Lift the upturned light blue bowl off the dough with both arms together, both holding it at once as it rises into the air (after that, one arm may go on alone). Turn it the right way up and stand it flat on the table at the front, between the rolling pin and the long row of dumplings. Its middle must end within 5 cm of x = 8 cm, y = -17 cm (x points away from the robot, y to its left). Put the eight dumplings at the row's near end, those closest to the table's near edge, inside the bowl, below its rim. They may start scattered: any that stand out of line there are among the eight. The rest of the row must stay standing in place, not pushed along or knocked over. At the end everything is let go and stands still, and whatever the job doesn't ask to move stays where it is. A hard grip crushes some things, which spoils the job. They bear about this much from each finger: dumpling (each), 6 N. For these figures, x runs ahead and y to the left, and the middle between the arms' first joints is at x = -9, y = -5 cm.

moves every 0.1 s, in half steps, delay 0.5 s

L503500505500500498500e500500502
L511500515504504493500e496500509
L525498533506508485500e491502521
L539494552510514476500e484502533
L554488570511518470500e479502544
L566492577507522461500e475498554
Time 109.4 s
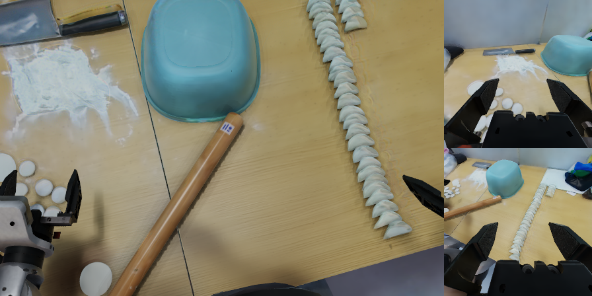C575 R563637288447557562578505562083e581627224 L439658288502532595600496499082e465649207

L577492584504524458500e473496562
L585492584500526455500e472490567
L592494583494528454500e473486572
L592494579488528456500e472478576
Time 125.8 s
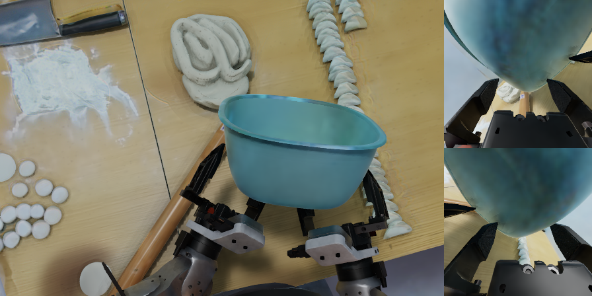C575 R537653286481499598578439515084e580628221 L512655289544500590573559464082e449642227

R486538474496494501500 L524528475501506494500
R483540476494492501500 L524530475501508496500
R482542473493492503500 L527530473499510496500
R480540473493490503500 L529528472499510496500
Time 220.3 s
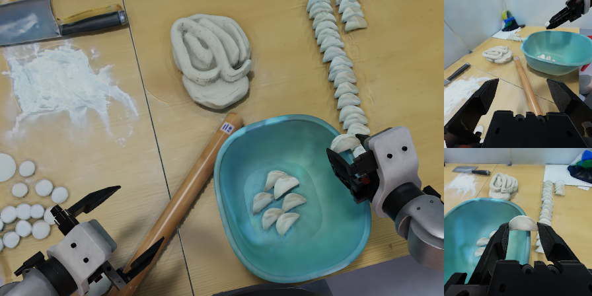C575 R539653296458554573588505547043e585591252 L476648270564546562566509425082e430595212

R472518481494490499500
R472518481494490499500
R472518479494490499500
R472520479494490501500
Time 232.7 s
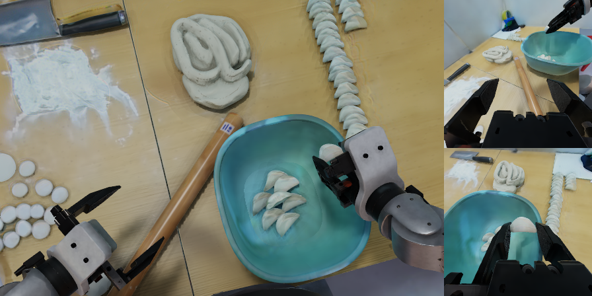C575 R535656293459562567587504549038e586593252 L476648270564546562566509425082e430595212

R481522475492492498500
R483520477492492498500
R485524476492492498500
R485526476492492498500
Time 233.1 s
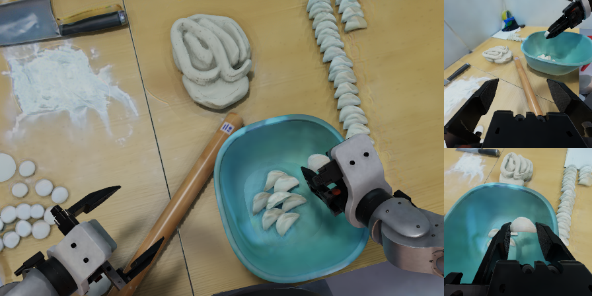C575 R532659290456565562584507553038e587598251 L476648270564546562566509425082e430595212

R483528476490492498500
R485528476490492498500
R485530476490492498500
R485530476490492498500
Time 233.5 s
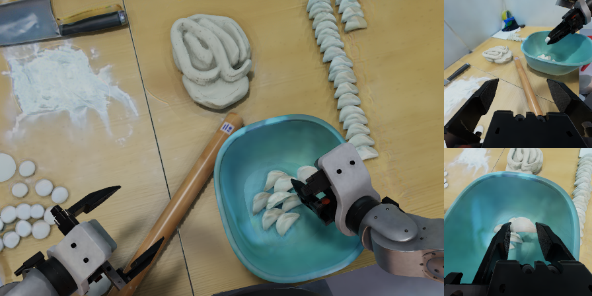C575 R528663286453568556582509557038e587604251 L476648270564546562566509425082e430595212

R483528476492492498500
R483528476493492496500
R488520481494494499500
R493510488496496499526
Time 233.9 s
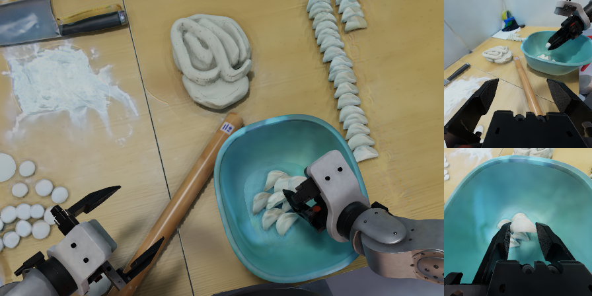C575 R526667283452571551580512559038e587609251 L476648270564546562566509425082e430595212

R497504493498498500526
R497502493498498500515
R495500495
R495500495
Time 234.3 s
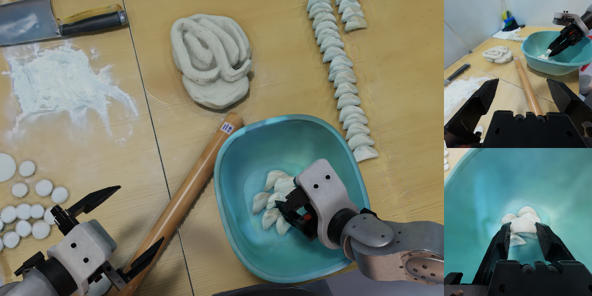C575 R523671280451574546578513562038e586613251 L476648270564546562566509425082e430595212

R495500495
R497500495
R510460509513502505500
R526422522526504510500
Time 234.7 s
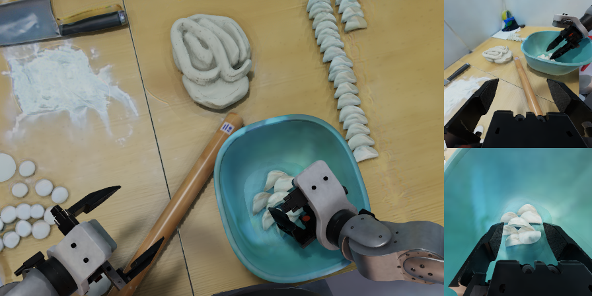C575 R524672280451574546578513562063e586614251 L476648270564546562566509425082e430595212

R542392541540506515500
R539384552546508523500
R545386556547512527500
R548388556547514529500
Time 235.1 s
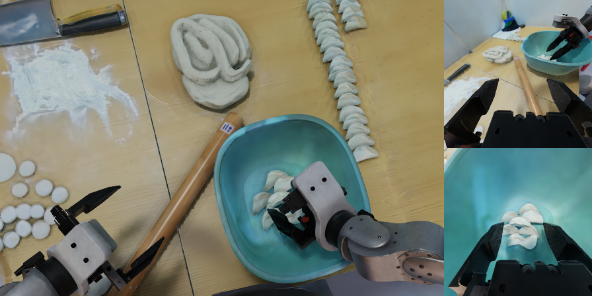C575 R524672279451574546578513562063e586612251 L476648270564546562566509425082e430595212

R565396548543516526500
R575402538540516522500
R555438521525512514500
R529472507511506505500
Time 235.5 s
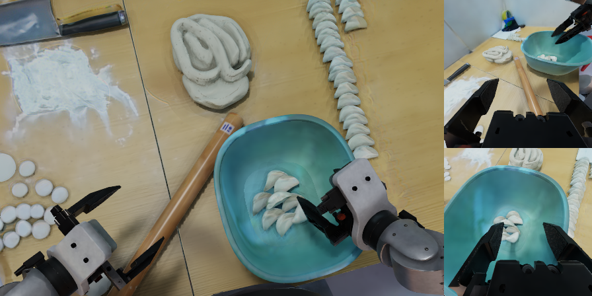C575 R534658284452564560580505559063e586593252 L476648270564546562566509425082e430595212

R510496500
R507502497
R506502499
R504502499
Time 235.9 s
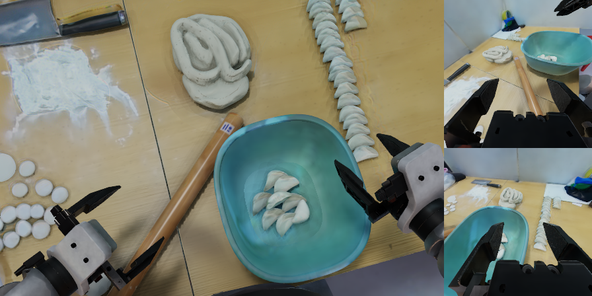C575 R543641292450540577585502553063e580583257 L476648270564546562566509425082e430595212

R504502499
hold
hold
hold
